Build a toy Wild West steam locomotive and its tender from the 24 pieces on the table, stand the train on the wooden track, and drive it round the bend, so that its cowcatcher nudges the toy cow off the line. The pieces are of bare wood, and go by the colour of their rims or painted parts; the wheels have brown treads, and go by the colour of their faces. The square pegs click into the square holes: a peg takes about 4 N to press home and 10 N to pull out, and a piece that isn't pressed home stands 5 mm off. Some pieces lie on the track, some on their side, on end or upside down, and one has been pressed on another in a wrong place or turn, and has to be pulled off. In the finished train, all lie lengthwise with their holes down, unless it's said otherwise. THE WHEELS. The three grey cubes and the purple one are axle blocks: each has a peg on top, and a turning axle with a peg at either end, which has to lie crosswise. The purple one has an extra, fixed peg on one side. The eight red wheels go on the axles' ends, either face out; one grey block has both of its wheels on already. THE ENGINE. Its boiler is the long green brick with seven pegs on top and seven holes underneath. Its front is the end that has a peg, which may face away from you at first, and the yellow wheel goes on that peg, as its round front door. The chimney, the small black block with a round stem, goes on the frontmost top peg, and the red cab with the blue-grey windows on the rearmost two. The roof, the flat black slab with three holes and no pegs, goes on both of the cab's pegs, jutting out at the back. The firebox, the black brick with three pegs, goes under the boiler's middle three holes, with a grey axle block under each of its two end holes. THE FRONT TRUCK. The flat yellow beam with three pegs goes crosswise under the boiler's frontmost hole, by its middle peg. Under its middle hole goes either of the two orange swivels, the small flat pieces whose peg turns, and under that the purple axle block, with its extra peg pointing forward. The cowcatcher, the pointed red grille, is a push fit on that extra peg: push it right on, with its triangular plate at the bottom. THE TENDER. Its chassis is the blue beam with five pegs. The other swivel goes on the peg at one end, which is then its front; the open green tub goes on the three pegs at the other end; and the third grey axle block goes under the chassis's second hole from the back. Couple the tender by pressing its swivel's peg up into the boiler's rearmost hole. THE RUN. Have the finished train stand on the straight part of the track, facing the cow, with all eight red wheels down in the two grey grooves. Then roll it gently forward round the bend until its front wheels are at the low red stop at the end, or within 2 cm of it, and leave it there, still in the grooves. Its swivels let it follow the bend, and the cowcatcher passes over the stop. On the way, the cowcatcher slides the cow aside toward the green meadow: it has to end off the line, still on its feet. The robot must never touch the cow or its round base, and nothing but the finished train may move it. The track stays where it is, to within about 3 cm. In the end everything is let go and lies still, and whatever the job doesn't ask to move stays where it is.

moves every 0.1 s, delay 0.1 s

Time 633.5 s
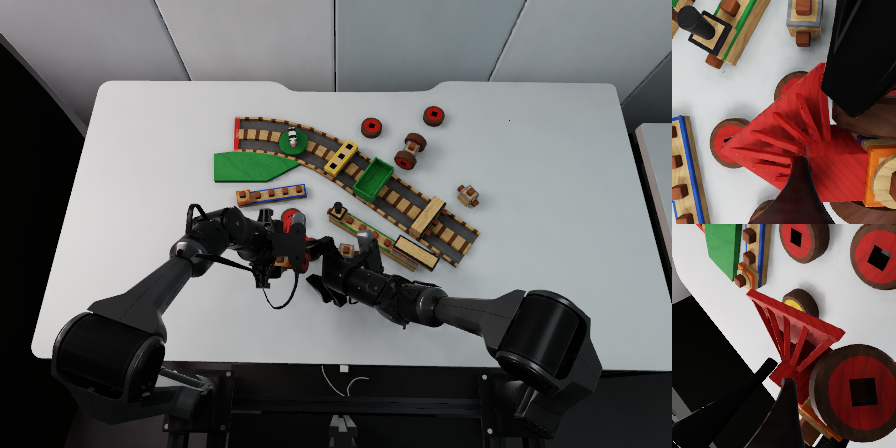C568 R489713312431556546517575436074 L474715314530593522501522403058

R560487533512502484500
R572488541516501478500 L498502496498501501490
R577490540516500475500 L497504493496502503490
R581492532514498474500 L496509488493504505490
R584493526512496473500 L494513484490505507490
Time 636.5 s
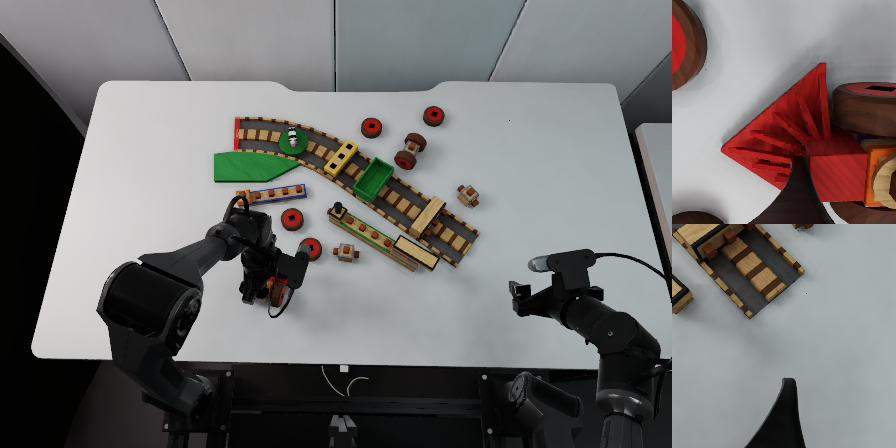C568 R590699299488583554599504515074 L462730304498600491477491403058

hold
hold
hold
L500500500500500500524
L500500499500500500524
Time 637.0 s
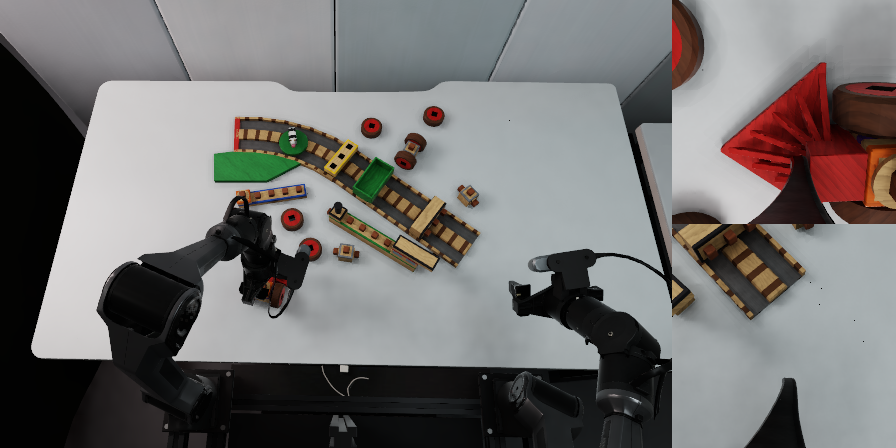C568 R590699299488583554599505514074 L462730303498600491477490403065

L500500500500500500516
hold
L500500499
L500500499499500500500
L499495499
L498491501499499501500
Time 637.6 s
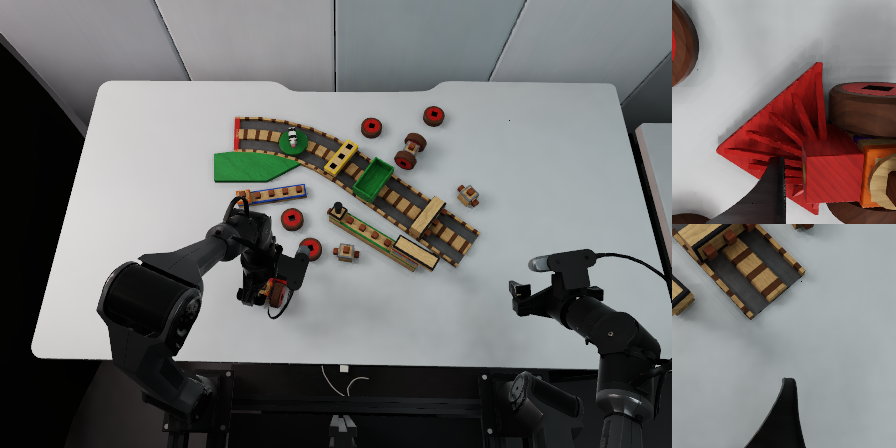C568 R590699299488583554599505514074 L462730303498599490477489403080

L501477506501498500500
L504463513504497499500
L517451536513486494467
L528446556521475490467
L537453574524464485481
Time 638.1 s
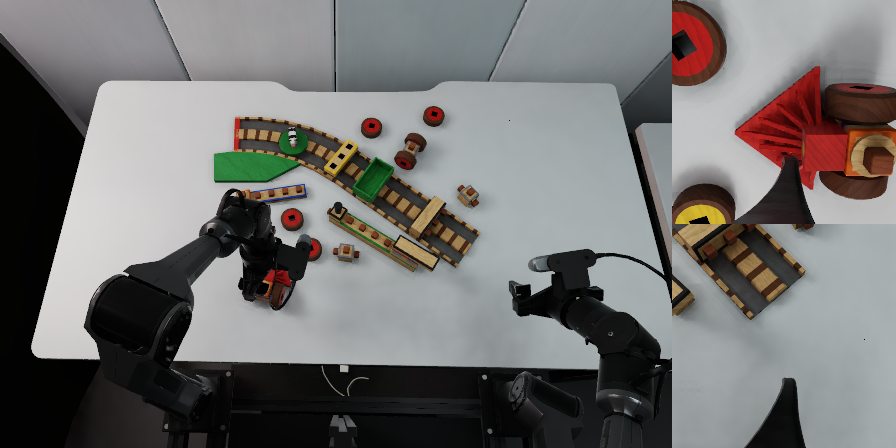C568 R590699299488583554599505514074 L466718309502600497487497401050

L542460584524457482500
L543470592522454478500
L543477595519452476500
L540488596514453475500
L537494597511453473500
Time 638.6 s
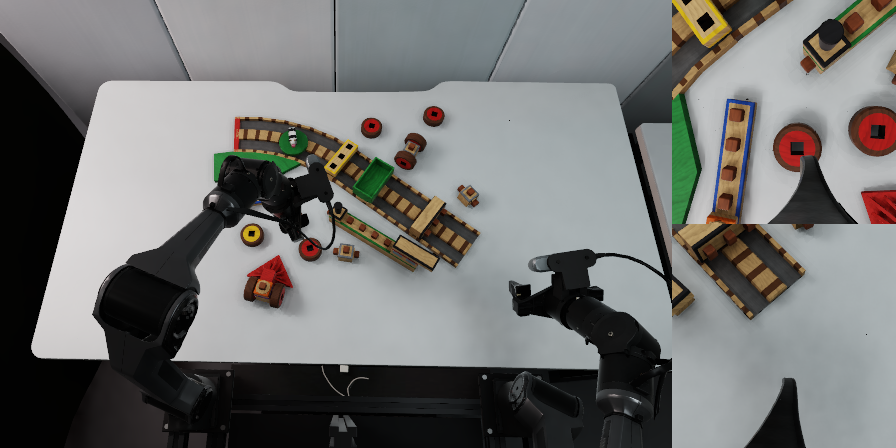C568 R590699299488583554599505514074 L485709338519595525542515410048

L531513590507459476500
L525528582505464479500
L517534557503478487500
L511531536503488493500
L506517521504495496500
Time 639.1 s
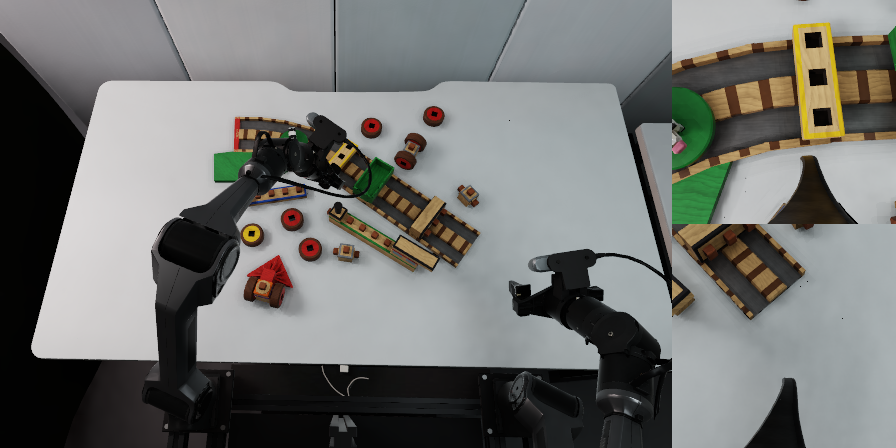C568 R590699299488583554599505514074 L499722367526589538580502440048

L505505516505497497500
L503495514506498498500
L502491513506499499500
L502490513505499499500
L501489512505499499500
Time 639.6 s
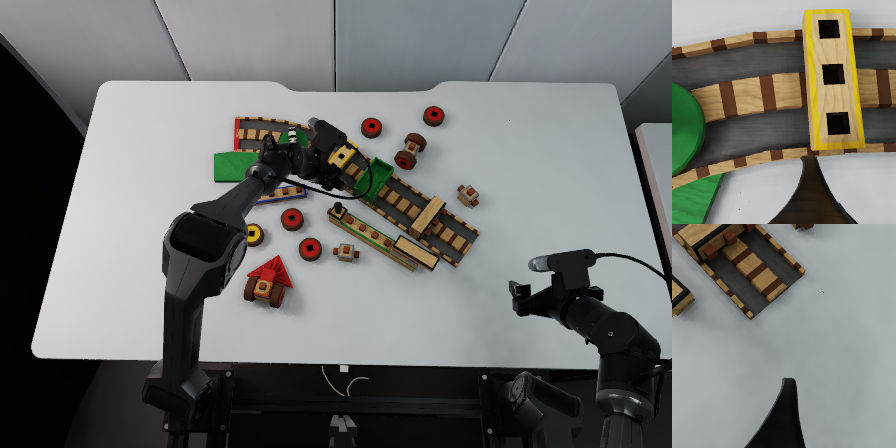C568 R590699299488583554599505514074 L500727369526589538582500442048

L501490511505499499500
L501491510505499499500
L501492509504499499500
L501493507503499499500
L500496504
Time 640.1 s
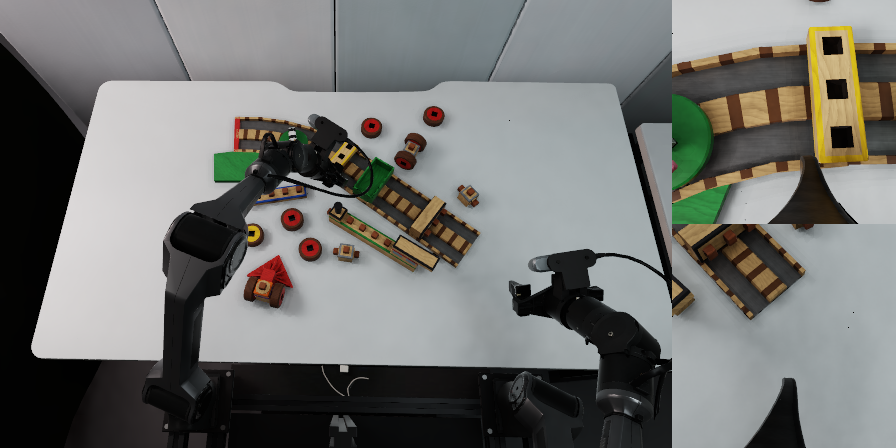C568 R590699299488583554599505514074 L500725371527587541582501443048

L500498502
hold
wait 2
L500503503
L500506506501499500500
L503513507
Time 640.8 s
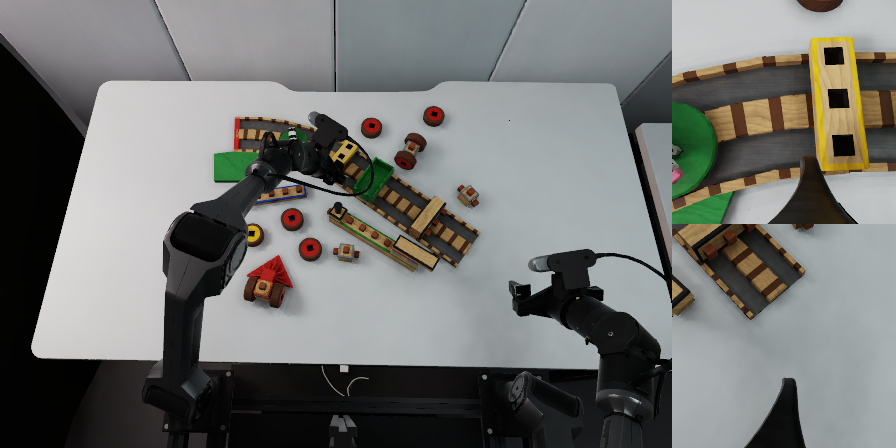C568 R590699299488583554599505514074 L501725372527586542582502443048

L506519506
L506520506
L506519505
L505514504
L505511502
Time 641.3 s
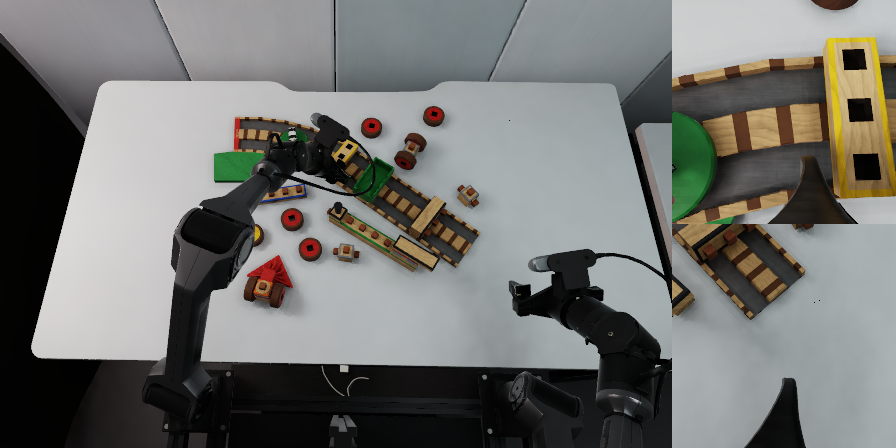C568 R590699299488583554599505514074 L501731375527586543583503444048

L504508501
L503506500
L502505499499501500468
L502504499499501500468
L502504498499501500482
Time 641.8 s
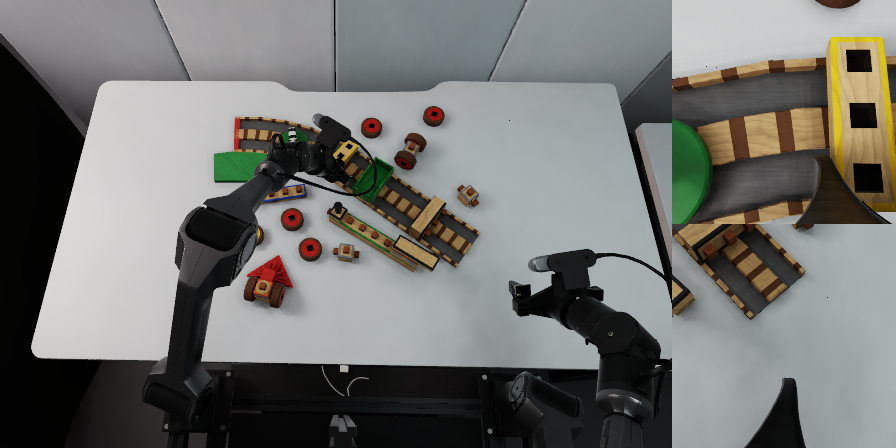C568 R590699299488583554599505514074 L502732376527586543583503444032

L502504498499501500485
L501504498499501500485
L501504498499500500485
L501503498
L501503498
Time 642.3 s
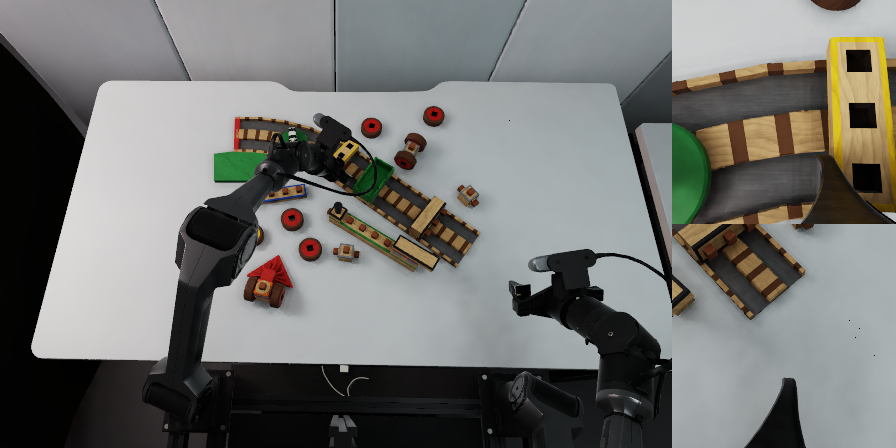C568 R590699299488583554599505514074 L503732376527586543583502444032

L500503498
L500503498
L500503498
L500503498
L500502498
L500502498
L500502498
L500502498
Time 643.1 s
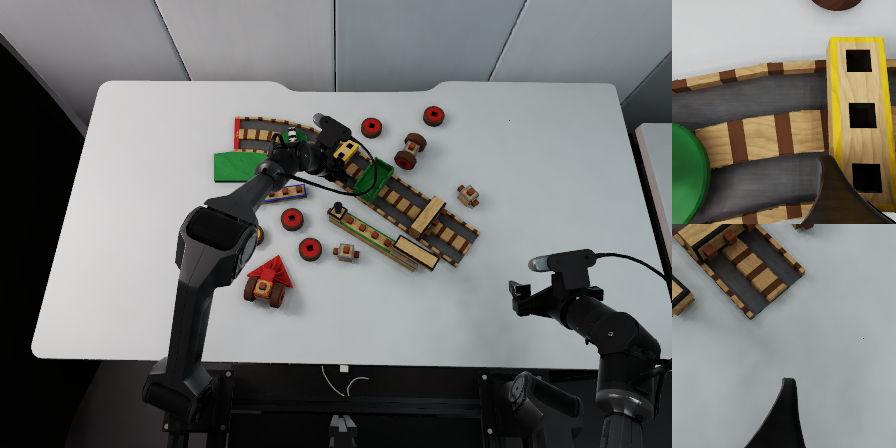C568 R590699299488583554599505514074 L503732376527586543583502444032

L500502498
L500502498
L500502499
L500502499
L500502499
L500502499
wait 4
R495499502499502505473 L500498498498500500490
R491498504498505509473 L500494497
R483495509496510518486 L503479495497498498490
R477492515494515525500 L505465494496497495490
R470489521490520533500 L517445481490489484490
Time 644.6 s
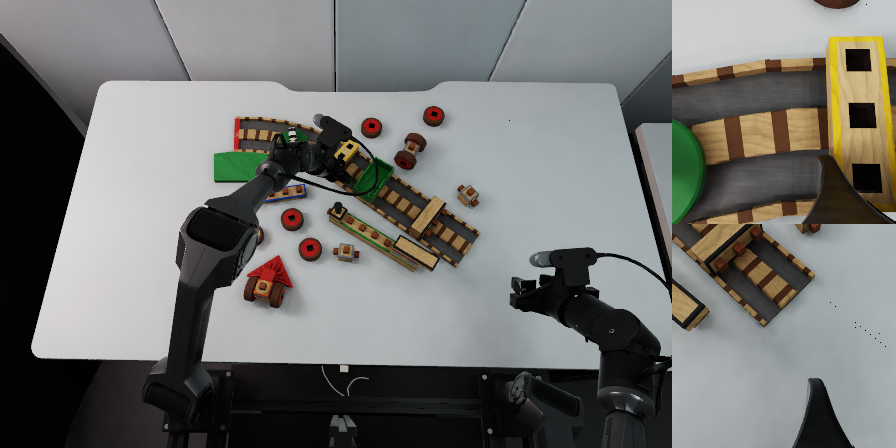C568 R586698301480582554598521505048 L503732374527588539584499445032

R466488524487523538500 L526425474488480474490
R463487525483524539500 L535417466482472466490
R462487525481524539500 L538420459477469462490
R462487525478524538500 L537431455471470462490
R462488525476523538500 L536439455467471463490
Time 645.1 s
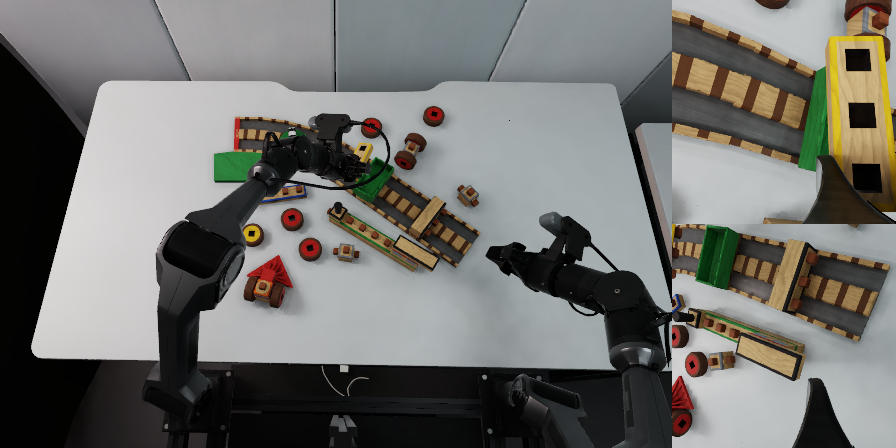C568 R573693311454575549568564466048 L516707359549584525587454484031

R461489524473522536500 L533444457464472465490
R461489523472522535500 L532446458462473466490
R461489523470521534500 L529449461460474467490
R461490523468520533500 L527451464459475469490
R461493524467520531500 L524458468457477471490
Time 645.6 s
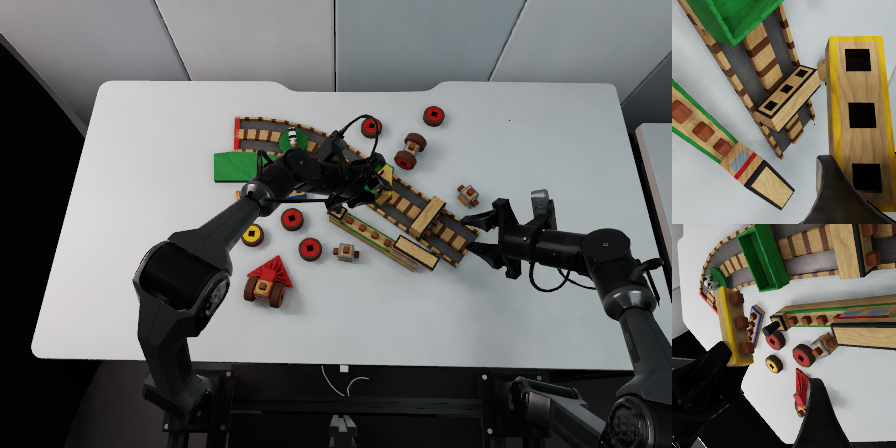C568 R558690322433563540515565425048 L527692343574567505556434550031

R461495525466519530500 L523463472456478473490
R466501520473514522500 L519472479459480477490
R471507514481508514500 L516479485462482481490
R480508507491503507500 L510482492474488486490
R488507504496500503500 L506483496483492490490
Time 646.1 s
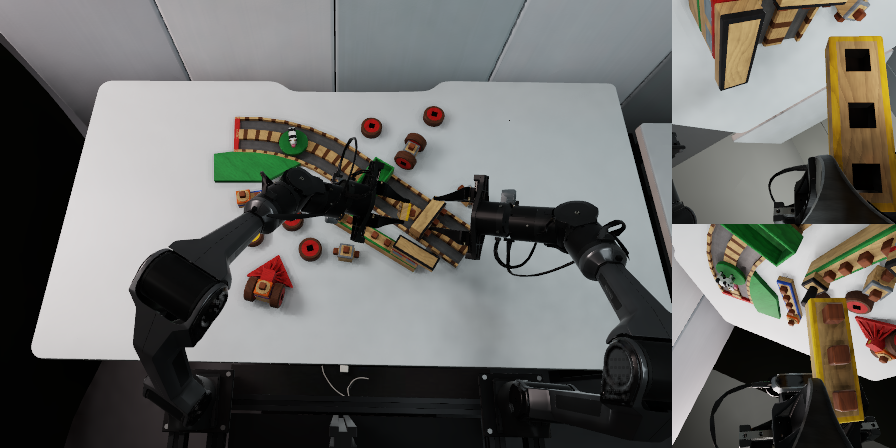C568 R546690329423554534485538408048 L533690335587549495525464590031

R494505503 L503485500493496493490
R497503502 L501486502498498495490
R498502502 L500486502500499496490
R498501502 L500485502501499496490
R498501502 L500485503501499496490
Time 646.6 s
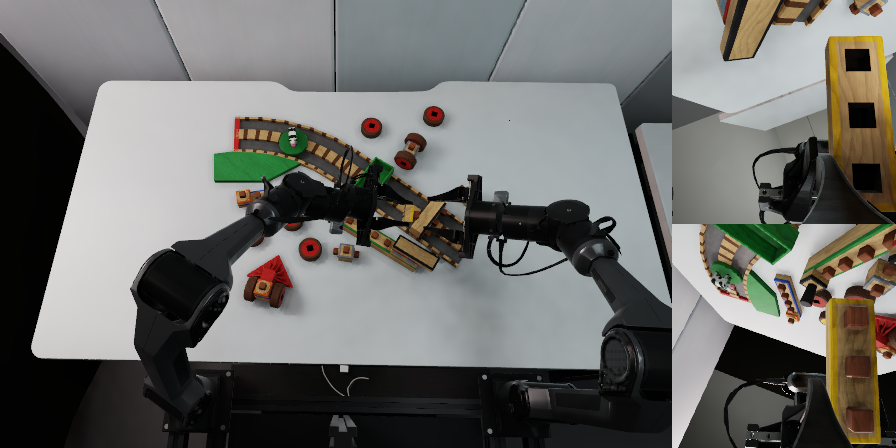C568 R545691330422553533484535408048 L534690334589545494519474595031

R498501502 L500485503502500496490
R499501502 L500486503502500497490
L499488503502500498490
L500490503503500498490
L500492503
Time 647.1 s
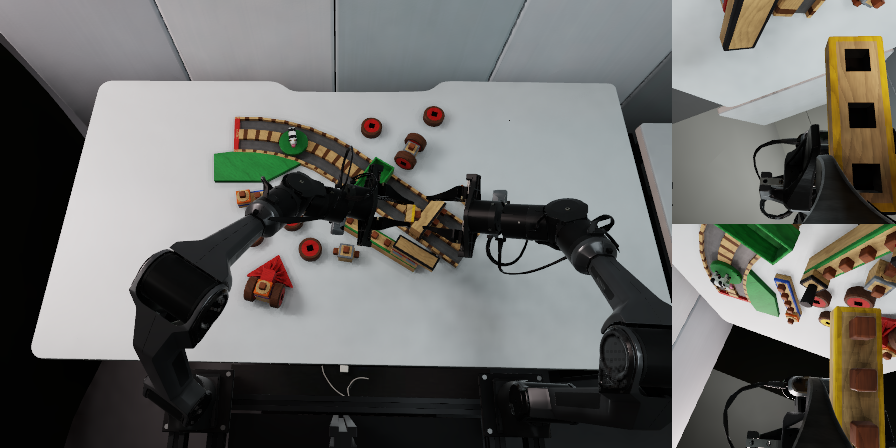C568 R544692330422553533485535408048 L534688333590543494519475595031

L499495502
L499498502
hold
hold
hold
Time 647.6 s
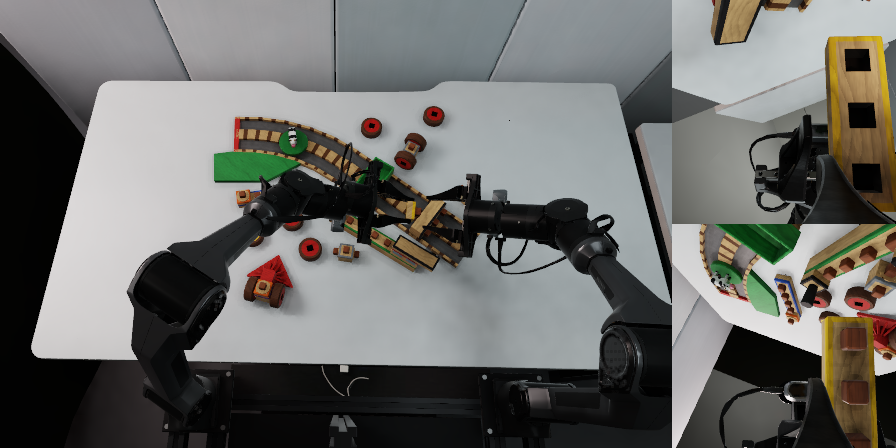C568 R544692330422553533485535408048 L534686334591542495518472594031

hold
R497501502
R495503505500502500500
R490506506
R487509505500500500500
R486510503
R487510503
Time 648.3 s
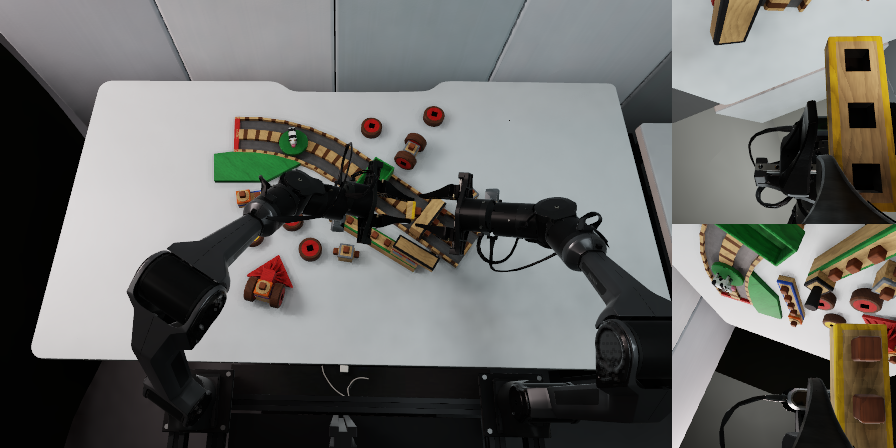C568 R541694332422553534484535408048 L534686334591542495518472594031

R490507502
R492505502
R495504501
R497503500
R499502500499499500469
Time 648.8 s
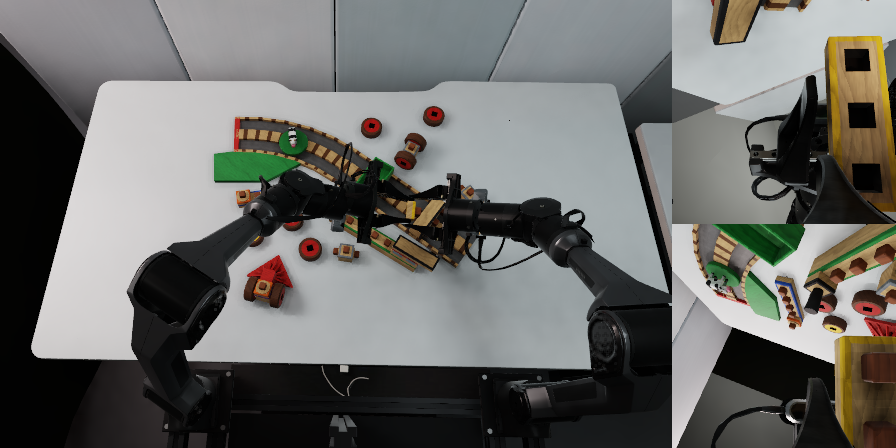C568 R537697333422553533484535408048 L534686334591542495518472594031

R500501499499499500469
R500500499499500500483
R500500498499500500486 L501501498
R501500499499500500486 L501501498
R501500499500500500486
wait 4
R500500500 L500500500500500500524
